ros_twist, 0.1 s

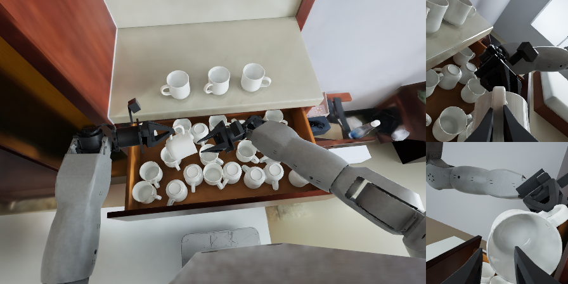R 428 57 277, -39 88 26, 91 32 26, 30. L 464 150 331, 17 -96 -21, -77 -27 58, 9. Base. Head -6 66. Camera 166 53 897, 40 -4 -92, -10 -99 0

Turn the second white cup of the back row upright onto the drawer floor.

right_twist: {linear: {x: -0.066, y: 0.075, z: 0.023}, angular: {x: -0.03, y: -0.01, z: 0.03}}
right_gripper: {position: 0.032}
left_twist: {linear: {x: 0.015, y: -0.011, z: 0.027}, angular: {x: -0.15, y: -0.04, z: 0.08}}
left_gripper: {position: 0.000}
cmd_vel: {linear: {x: 0.000, y: 0.000}, angular: {z: 0.00}}
head: {pan: 0.00, tilt: 0.00}
